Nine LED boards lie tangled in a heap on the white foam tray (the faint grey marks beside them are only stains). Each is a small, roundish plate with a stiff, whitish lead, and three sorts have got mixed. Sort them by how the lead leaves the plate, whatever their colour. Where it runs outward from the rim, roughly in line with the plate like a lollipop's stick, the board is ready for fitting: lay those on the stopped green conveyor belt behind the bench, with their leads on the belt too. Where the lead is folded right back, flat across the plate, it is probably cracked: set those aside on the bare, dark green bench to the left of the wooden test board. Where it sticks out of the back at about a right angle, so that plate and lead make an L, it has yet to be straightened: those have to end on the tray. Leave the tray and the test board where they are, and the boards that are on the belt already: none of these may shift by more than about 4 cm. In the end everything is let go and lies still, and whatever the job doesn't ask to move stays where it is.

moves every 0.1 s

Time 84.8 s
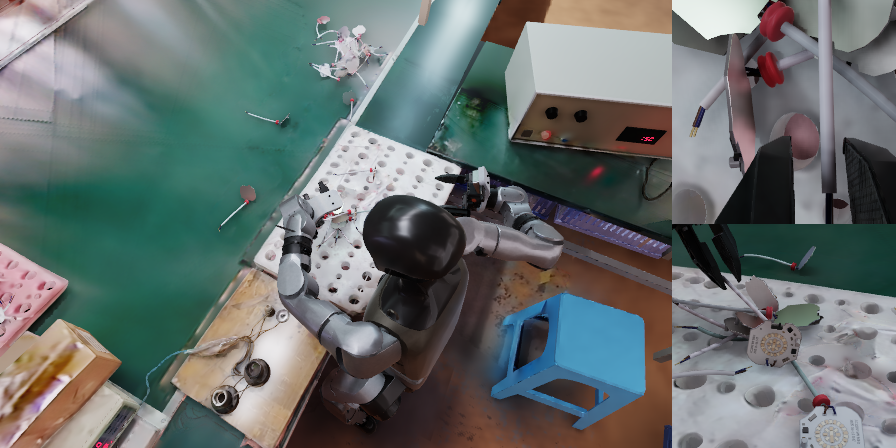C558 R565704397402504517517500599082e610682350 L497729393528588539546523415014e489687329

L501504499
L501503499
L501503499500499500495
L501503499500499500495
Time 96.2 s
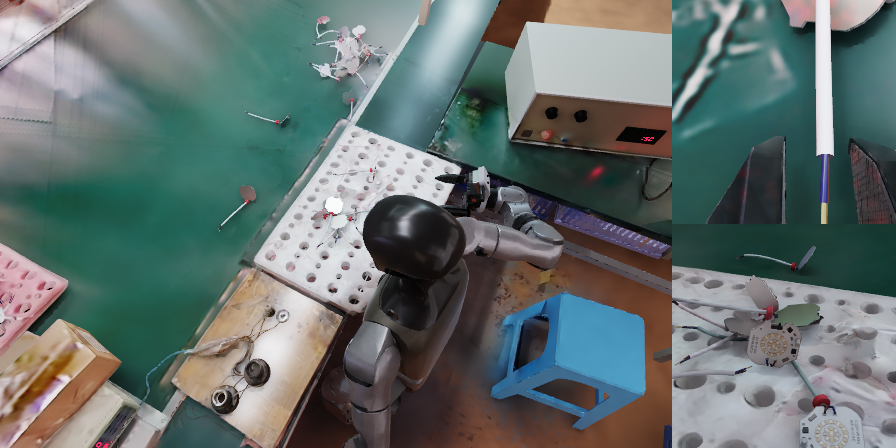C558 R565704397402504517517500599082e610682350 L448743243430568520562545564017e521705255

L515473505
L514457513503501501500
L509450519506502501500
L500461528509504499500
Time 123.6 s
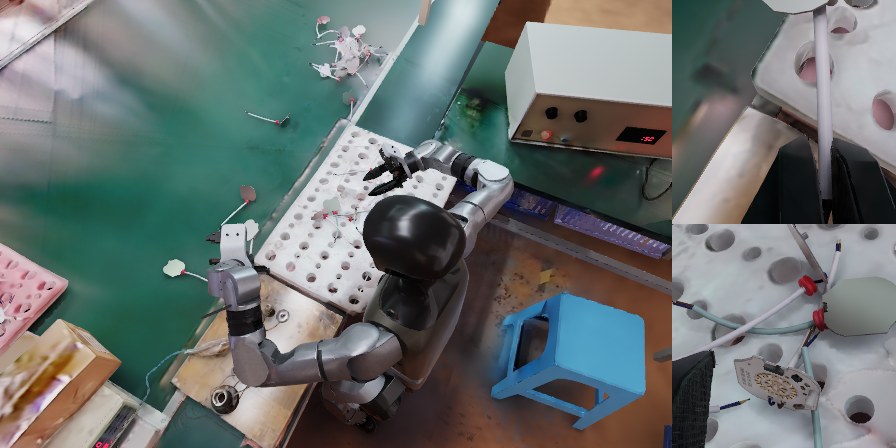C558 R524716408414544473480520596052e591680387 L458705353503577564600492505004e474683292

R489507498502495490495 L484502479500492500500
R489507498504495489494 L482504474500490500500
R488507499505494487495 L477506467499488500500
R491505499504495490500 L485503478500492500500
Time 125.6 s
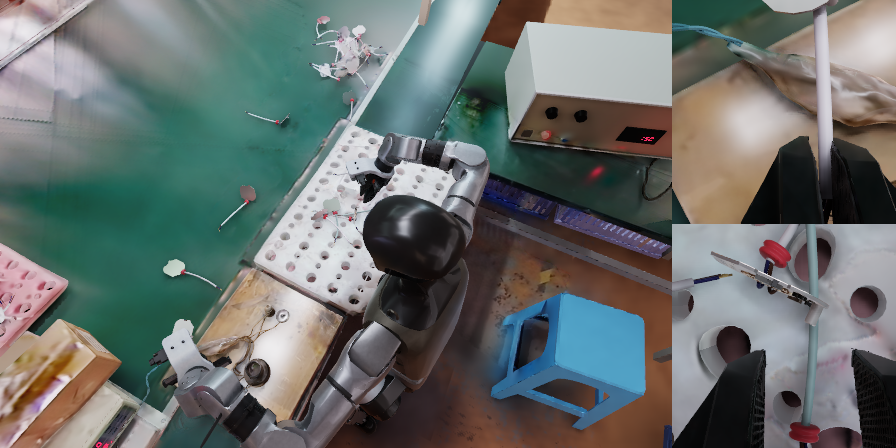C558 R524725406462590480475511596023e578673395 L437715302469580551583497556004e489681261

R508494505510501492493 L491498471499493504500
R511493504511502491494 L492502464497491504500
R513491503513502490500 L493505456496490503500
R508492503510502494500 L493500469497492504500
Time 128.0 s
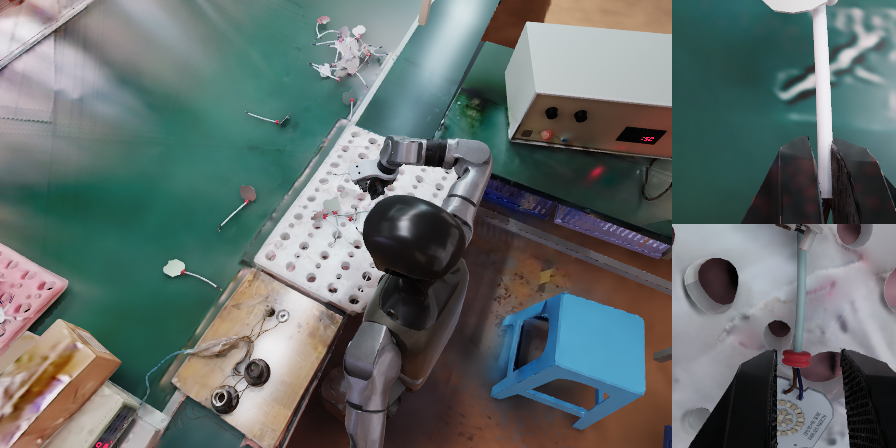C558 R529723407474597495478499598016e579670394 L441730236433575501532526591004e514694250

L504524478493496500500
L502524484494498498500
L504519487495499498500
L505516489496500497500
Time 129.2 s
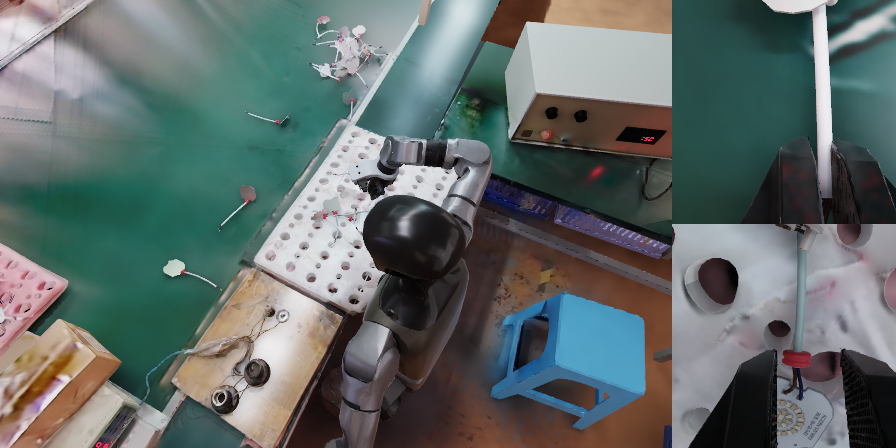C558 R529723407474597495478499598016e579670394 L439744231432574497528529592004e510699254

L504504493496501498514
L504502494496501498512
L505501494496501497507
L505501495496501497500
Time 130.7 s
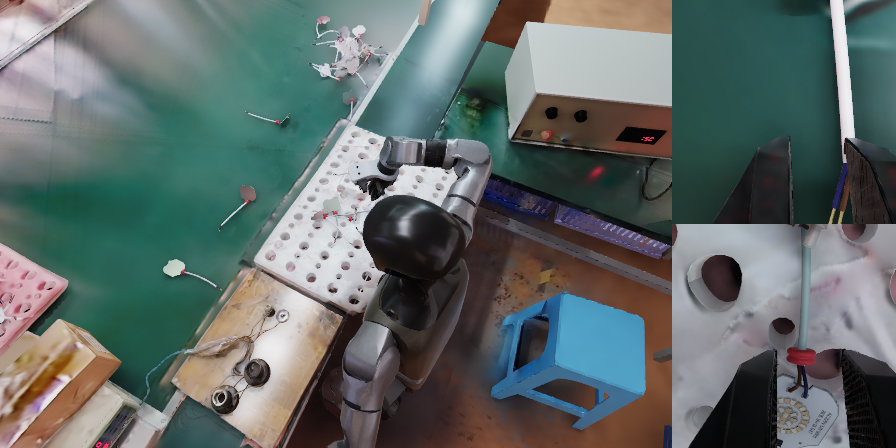C558 R530725407477597495479500598016e578670395 L442743228435576494530532590015e511698253

R509516503502502490500 L505472510
R511518504503503489507 L503472519504503503500
R512520503502503489507 L507471522505504502500
R510519503503503490505 L508470523506505502500
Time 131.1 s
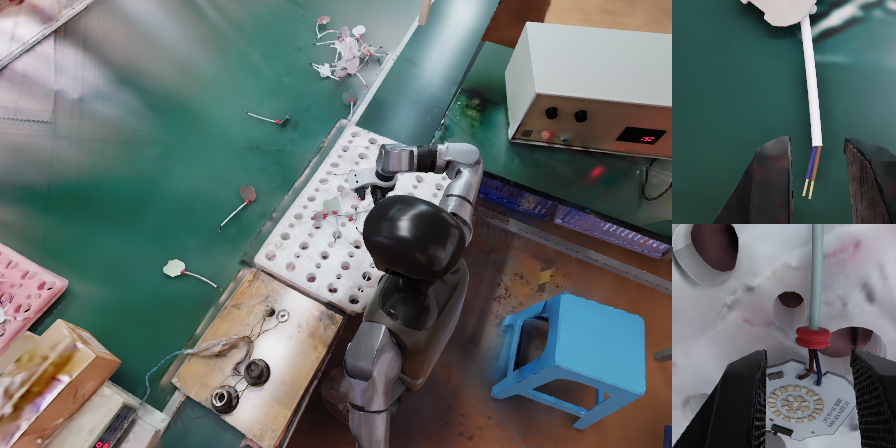C558 R532730407487599497481501598022e575674396 L445734232435576496532532589015e517695250

R508519504503502493500 L503477532508507502500
R504519504502501496500 L500485538510510502500
R501519503502500497500 L500489542511511502500
R500516503 L501490542511512502500
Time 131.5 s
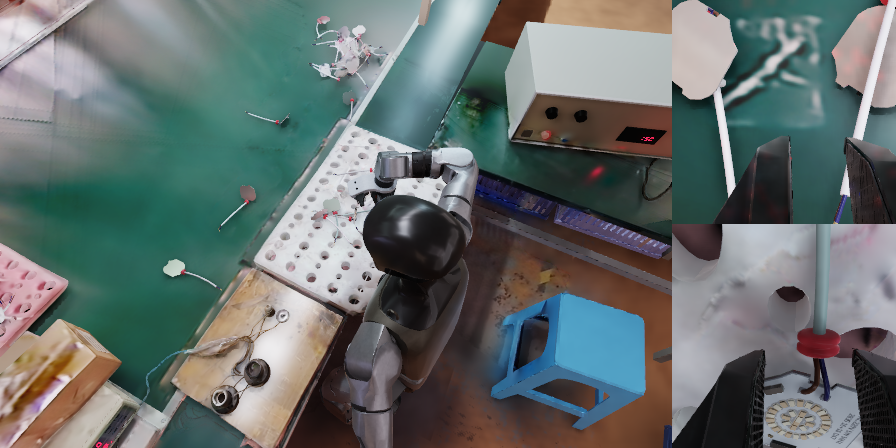C558 R534737407494600499483500599023e573678397 L445728246434574513543523587015e519693249

R500513502 L502491543511512501500
R500510502 L502490543511512501500
R499508501 L504490544511512501500
R498506502 L505490544511512501500
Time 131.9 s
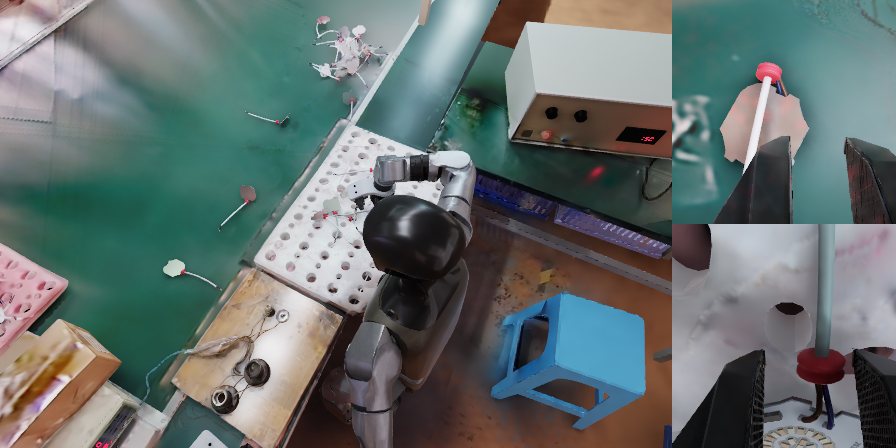C558 R535740407495600499484500599023e573680396 L446725261437571531556514582015e519694250

R499506502 L506491544511512501500
R499505501 L506491544511512501505
R499503501 L508491544511513501505
R499502501e499497501 L509490544511513500500
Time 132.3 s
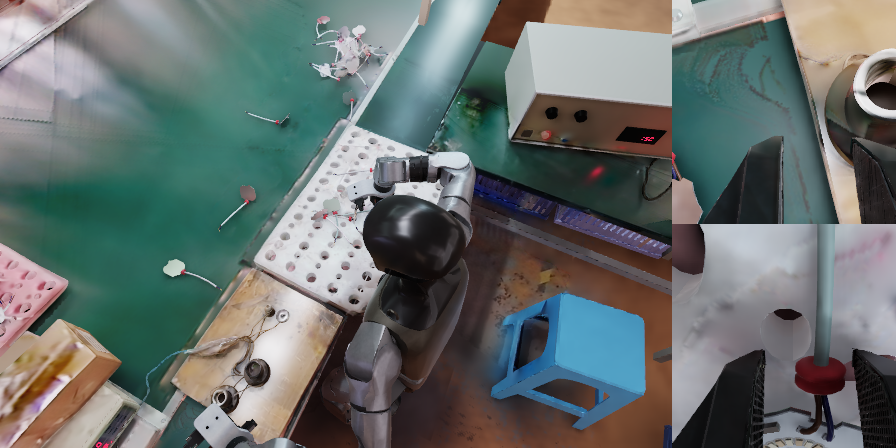C558 R534741408495600500483499599023e573681396 L448722275442567547567507574019e518696250

R499502501 L510490544511513500500
R499502499 L511490544511513500500
R500502498 L511489543510513500500
R500501498499500500495 L513489542511513500500
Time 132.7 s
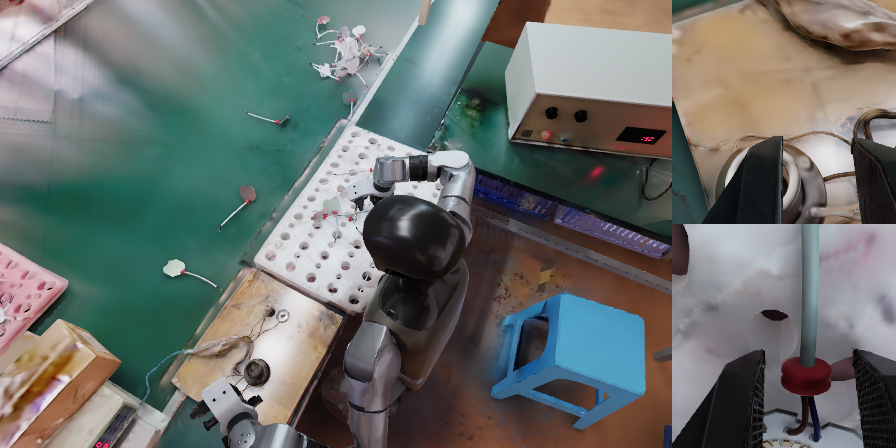C558 R534741408495600501483498599023e572680397 L450719289450560562578500563019e516698252

R499501498499500500495 L514489542511513499500e492512508
R500501498499500500490 L514488542511513500500e491513509
R500501499499500500490 L516489541510513499500
R500501498499500500492 L518490540510514499500
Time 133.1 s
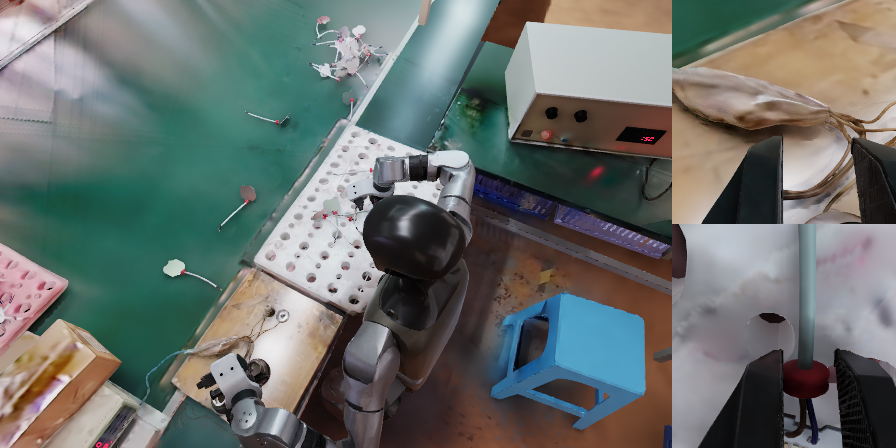C558 R534741408495600501483498599013e572680397 L454715302459553574586495551019e513701254

R500501499499500500494 L518490540510514499500
R500501499499500500495 L519489540511514499505
R500501499499500500495 L520488540511514499505
R500501499500500500505 L520489538510513498500
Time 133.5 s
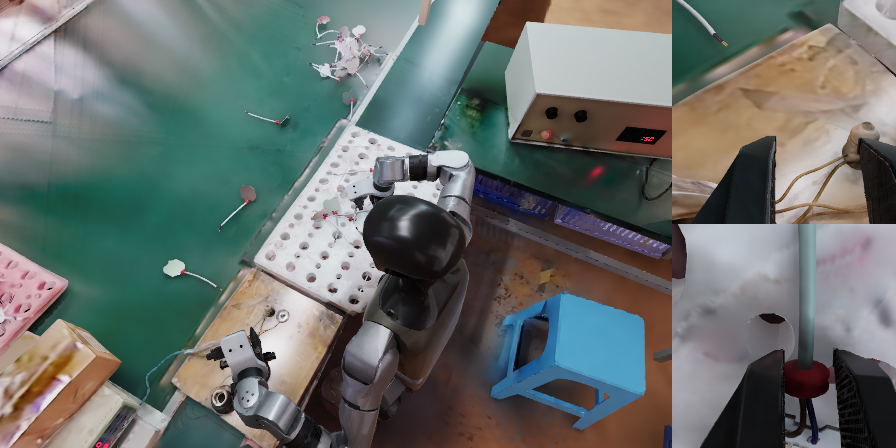C558 R534741408495600501484498599012e572680397 L459712315472545585593490536023e510703257

L521489537510514498500
L523488538511514498500
L522489535510514498500
R504501502 L524488536510515499500
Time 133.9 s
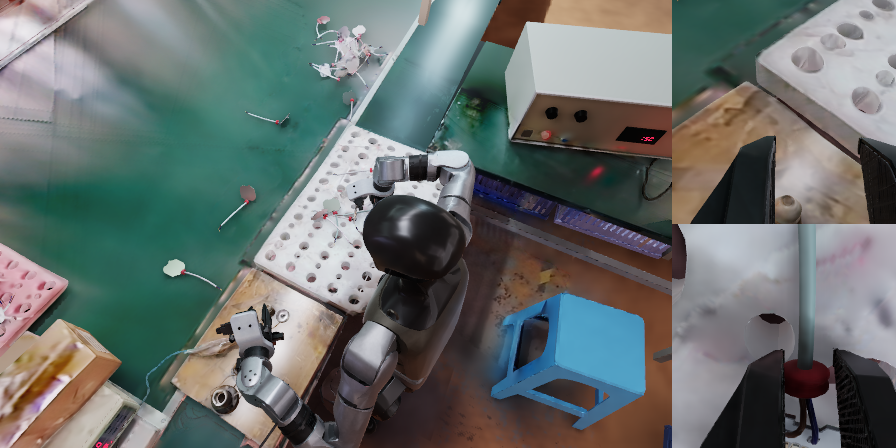C558 R534741408495600501484498599012e572680397 L465709327486536592597486520023e505706261

R506500505 L525488536510515499500
R507500506 L524488533510514499500
R512497511 L526488533510515498500
R516493516 L528488534511516498500
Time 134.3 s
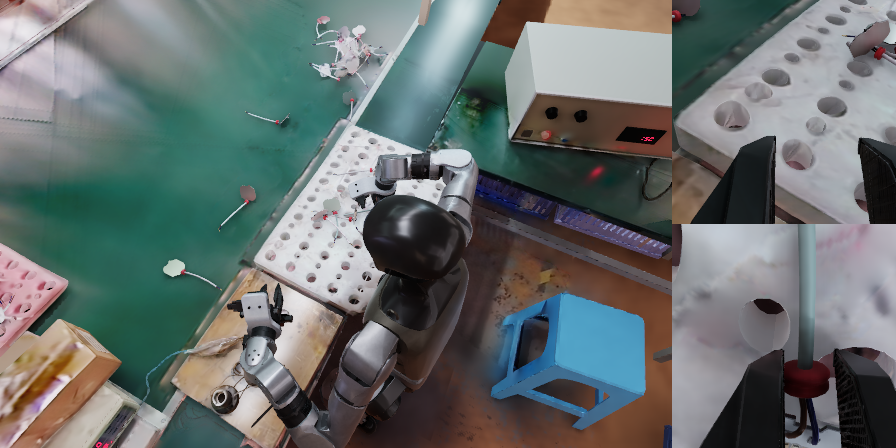C558 R536741409494600498483501599012e574678396 L473705340504526596599484500023e501709266

R515492517 L526489530510515498500
R507484515 L525491528509514498505
R505479511 L524492526509514499505
R505476510 L522492524509513499500
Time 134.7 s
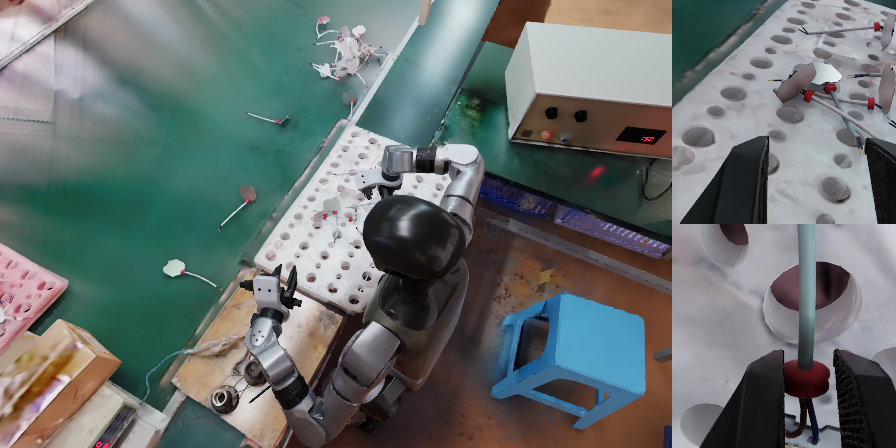C558 R540737413495600498484501599012e576674396 L481703349520516597597482483027e498712272

R503481508 L517493518507510499500
R501482507 L511494511504506500500
R500483507 L507495506503503500500
R501483508 L504494504503502500500e500504507
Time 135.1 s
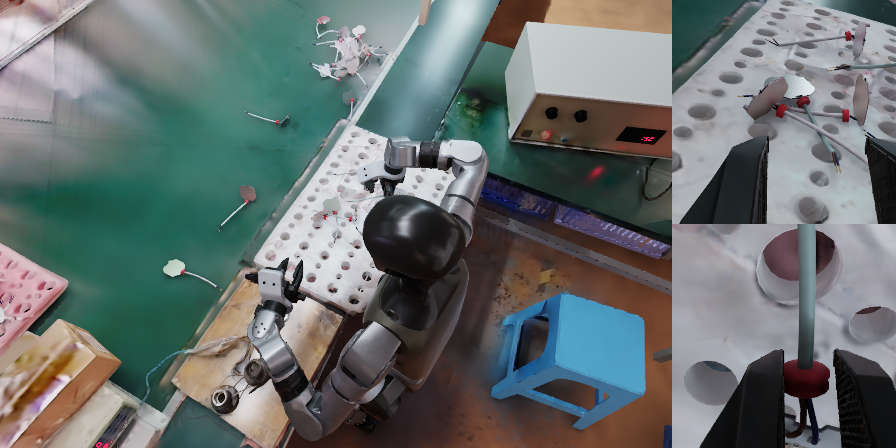C558 R541732414495600498484502599012e577671395 L484703352525513596596482477027e498713275

R501486507 L503494503503502500500
R501487507 L503494503
R501488507 L503494502
R500489507 L503495502
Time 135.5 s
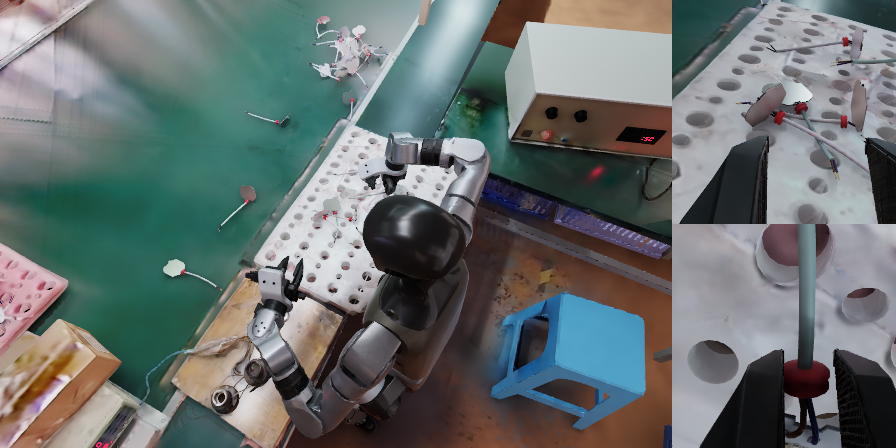C558 R541729414495600497484502599012e577669395 L484702352526512596596483476027e498713276

R500489507 L502497501
R501489507 L501498501
R501491507
R500493506
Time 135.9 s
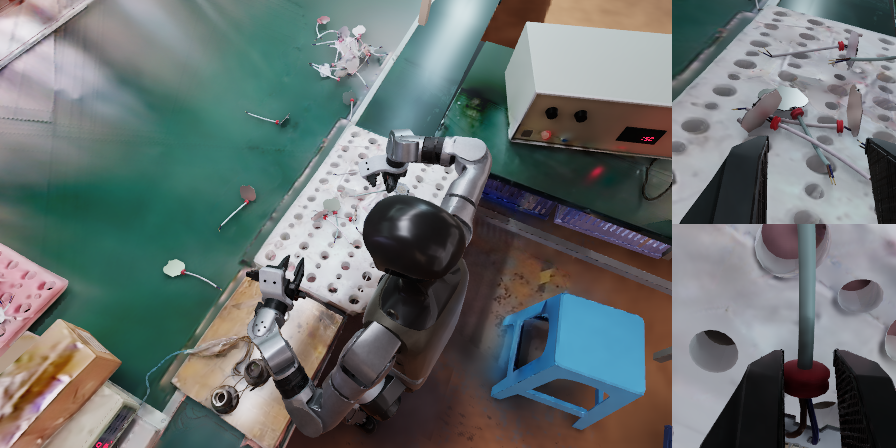C558 R542727415495600497484502599012e578668395 L485702353527511596595483475027e498713276

R499494506
R499495506
R500495506
R500496505
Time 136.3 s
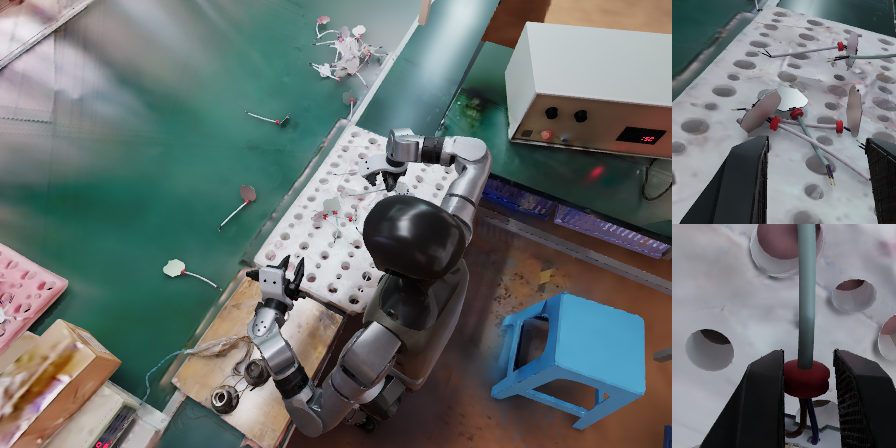C558 R541726415495600498483501599012e578668395 L485702353527511596595483475027e498713276

R500497504
R500498503
R500499502
hold
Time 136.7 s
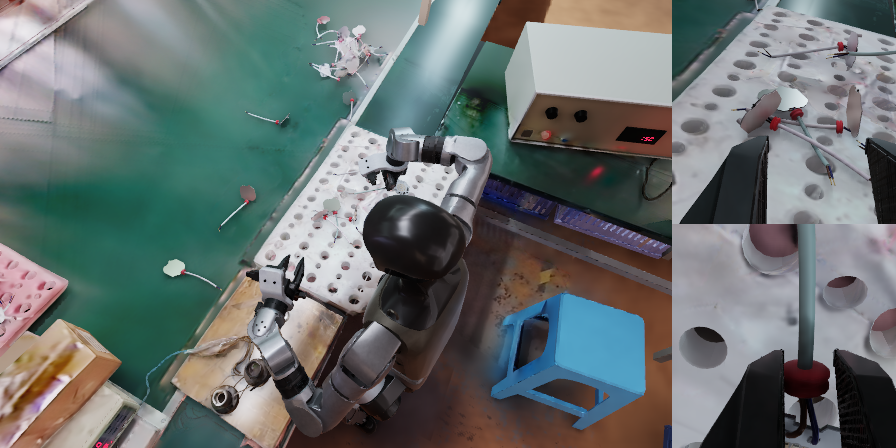C558 R541726416495600500483500599012e578668395 L485702353527511596595483475027e498714277

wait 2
R487497492498496505500 L496508511
R474494484496492510500 L492517522
R470494480495491511500 L491520524
R468496476494492512500 L495515514
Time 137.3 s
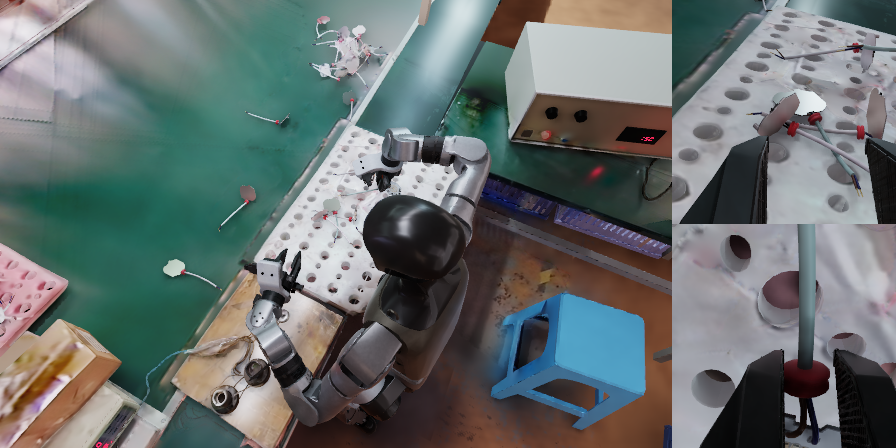C558 R534724413486599497477499597012e577668395 L482706359526511596595483476027e497715281

R466496474494492513500 L499508505
R468496474493493513500 L501502501
R469496473493494513500
R468495471492495515500
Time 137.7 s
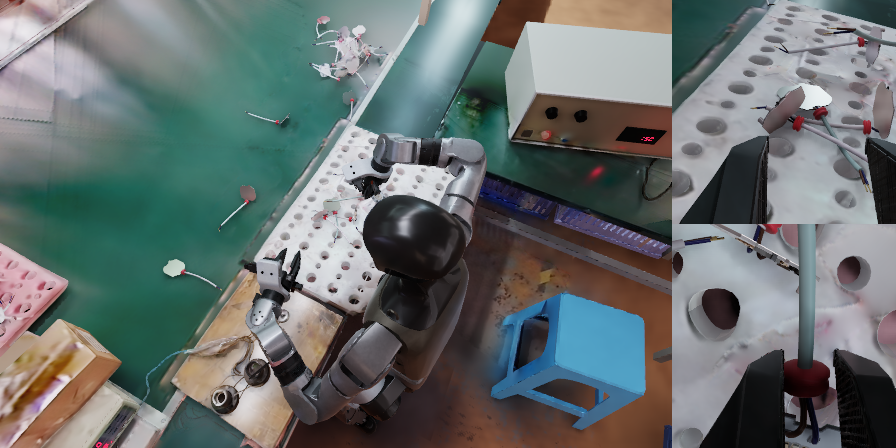C558 R524722405471595491469500595012e576671396 L482707359526511596595483476027e497715281

R470496471492496514500
R470494471492497514500
R468491469492497515500
R473492472492498513500
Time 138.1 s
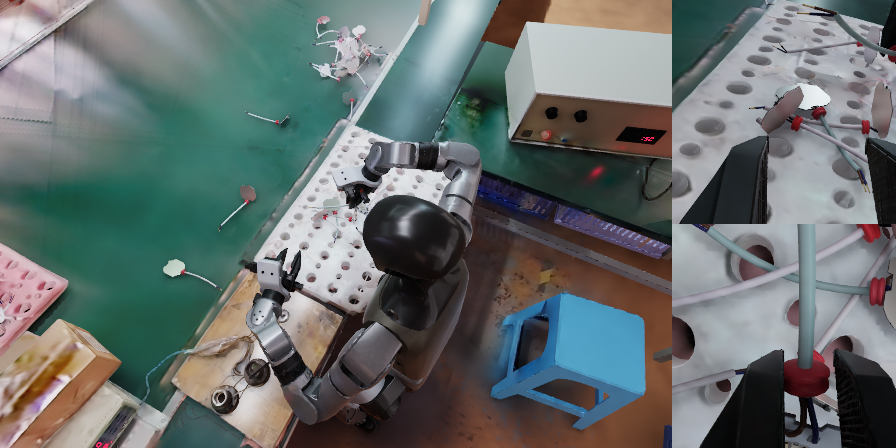C558 R513720396456588483466501594012e574675396 L482707359527511596595483475027e497715281

R473490472491500514500e494522501
R472488471490501515500e493526500
R477488475491501513500
R477485477491502514500
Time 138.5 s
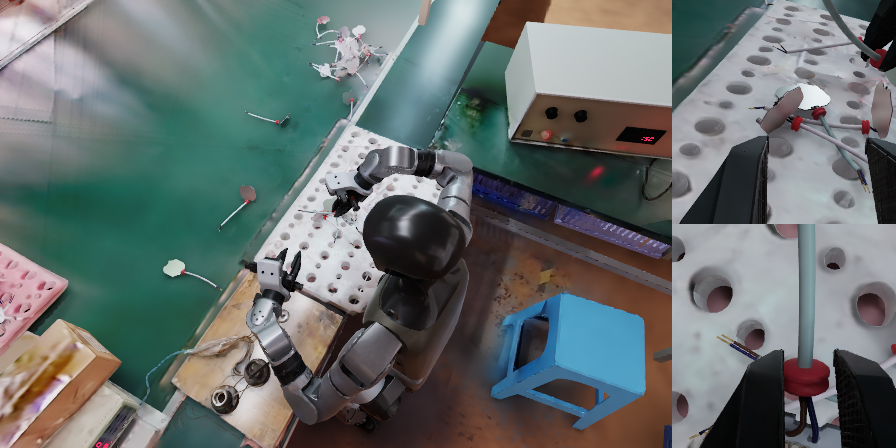C558 R504717388442578476467504594012e572682396 L482707359527511596595483475027e497715281

R475484474489504515500
R481487477491502511500
R482485479491504511500
R480484479489506513500
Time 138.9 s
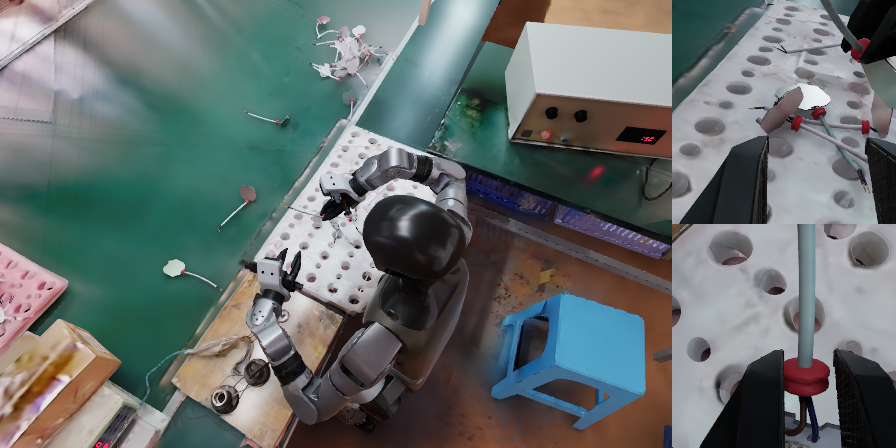C558 R496712382429566474472509596012e569689395 L482707359527511596595483475027e497715281

R477480475485507516500
R480479479485508515500
R481478482485509514500
R483479484484510513500
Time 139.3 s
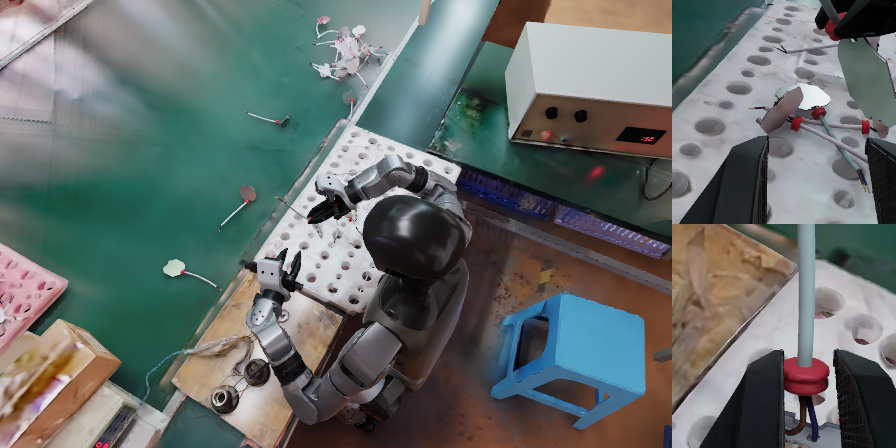C558 R489706377416548475482520596012e567698392 L482707359527511596595483475027e497715281

R486481487484511512500
R488483490483511512500
R491484493483512511500e494524483
R492486495483512510500e494523481
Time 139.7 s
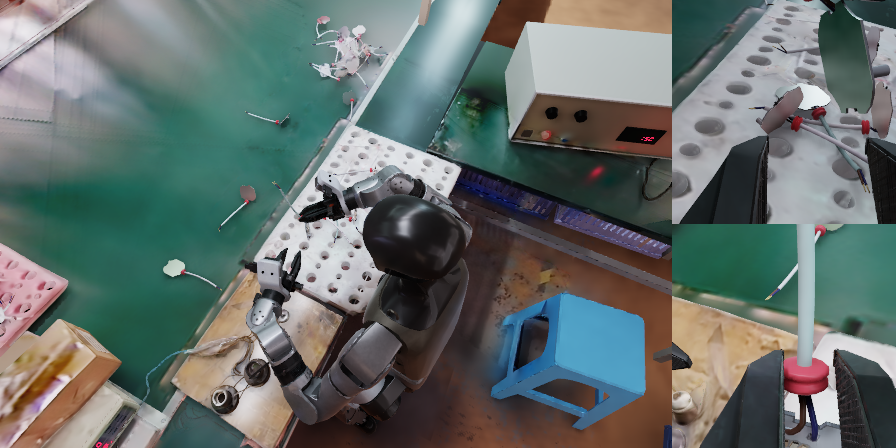C558 R484701376407533483495536593012e565705387 L482707359527511596595483475027e497715281

R494489497483512508500
R496492499483512507500
R498495499482512506500
R499497500482511506500
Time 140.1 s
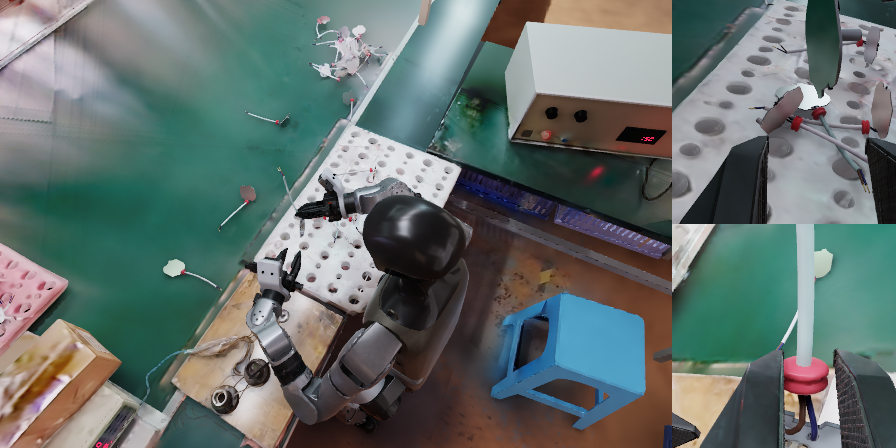C558 R483700379403525494507551586012e564711381 L482707359527511596595483475027e497715281

R500501501482511505500
R501504502482511504500
R502508502482511503500
R503510501484510503500
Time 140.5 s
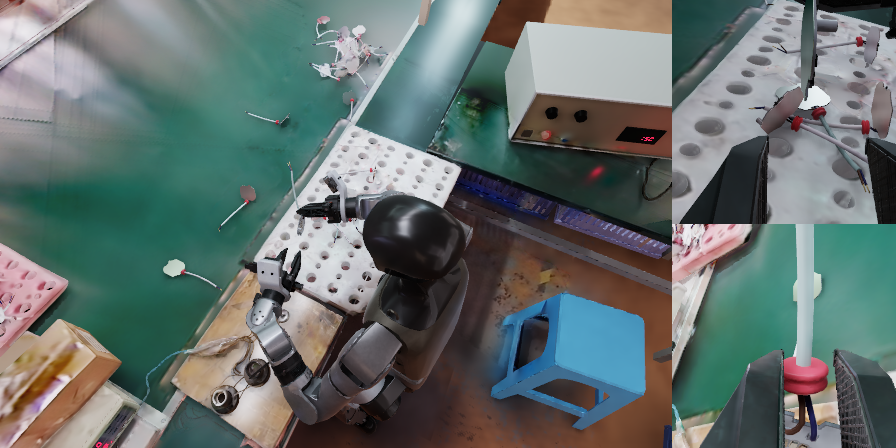C558 R483703382403521506520570569012e566716373 L482707359527511596595483475027e497715281

R502508499488507502500
R502506497491504502500
R501504495492502502500
R501505494493501502500
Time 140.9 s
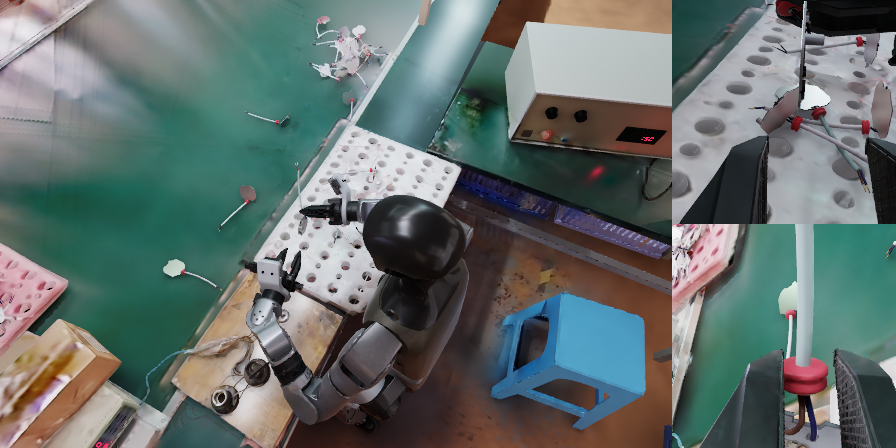C558 R484706385403522513525576559012e567718368 L482707359527511596595483475027e497715281

R500503494494501502500e498505486
R499504493494501502500e497505487
R499504493494500502500
R500505493494500501500
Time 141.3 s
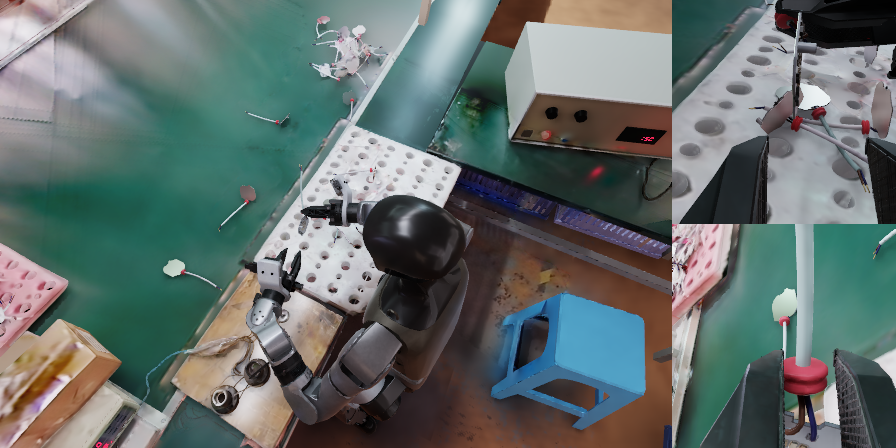C558 R485708386404523516528579555012e567720365 L482707359527511596595483475027e497715281

R499501491495499502500
R499499491496499502500
R498498490498498502500
R498498490498497502500
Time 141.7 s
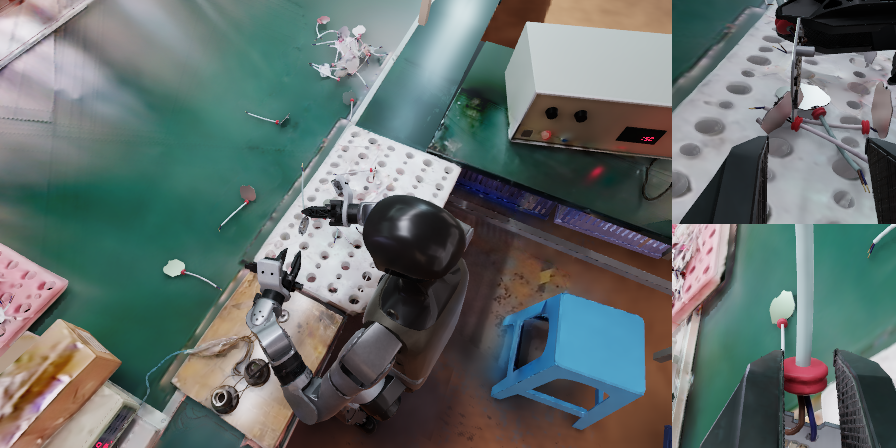C558 R485709386404523517529581552012e567720364 L482707359527511596595483475027e497715281

R498497490498497502500
R498497489498497502500
R498498490499497501500
R499497493
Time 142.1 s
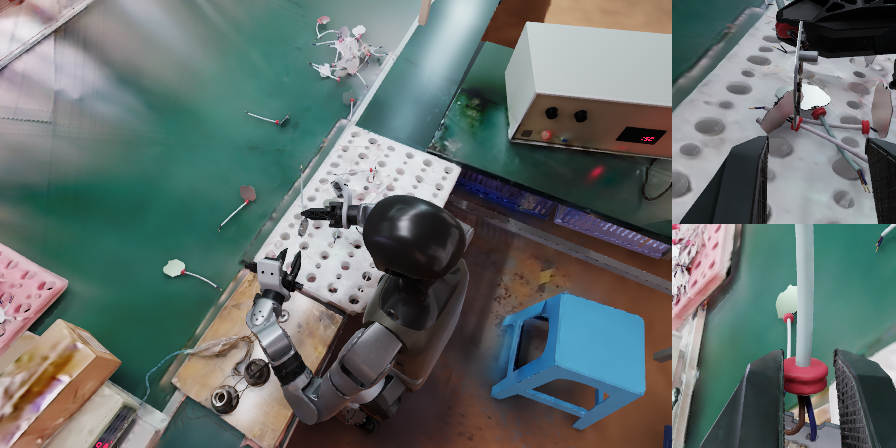C558 R485709385404522516527581552012e567720364 L482707359527511596595483475027e497715281

R499498496
R499498497
hold
hold
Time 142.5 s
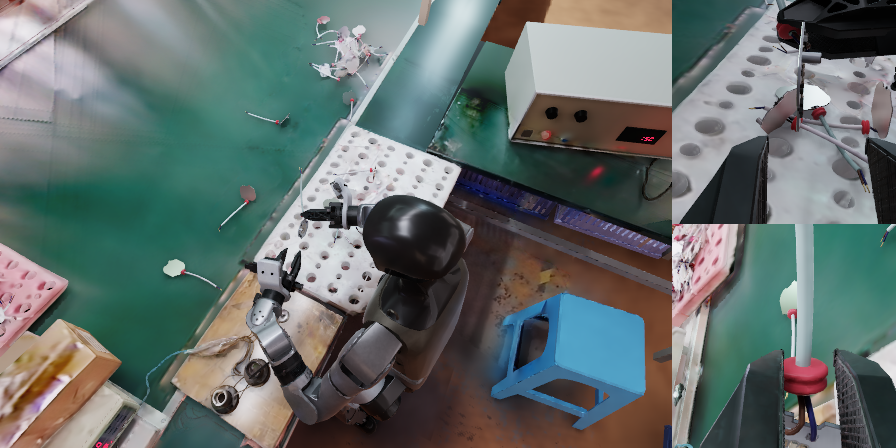C558 R485709384404522515527581552012e567720364 L482707359527511596595483475027e497715281

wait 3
L502508510498501501500
L504514519497502501500
L504516520497502501500
L505514518497501500500
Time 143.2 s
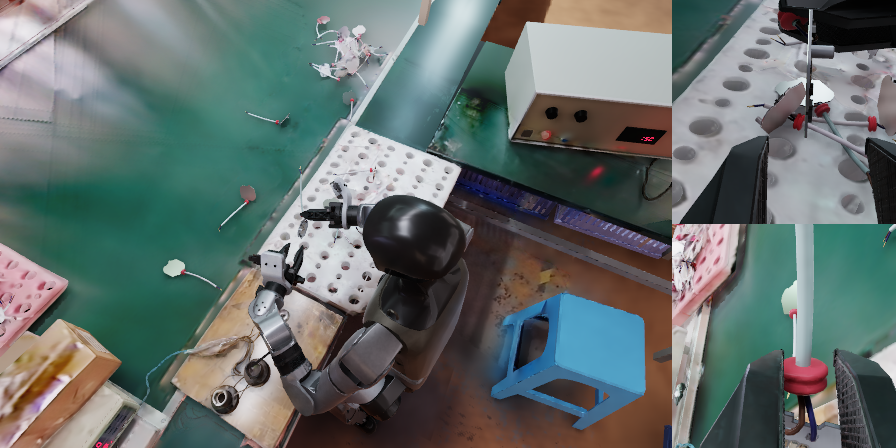C558 R485709384404522514526581552012e567720364 L483710364529513595595484474027e496715285

L505509516
L505506515
L504505512
L502504508
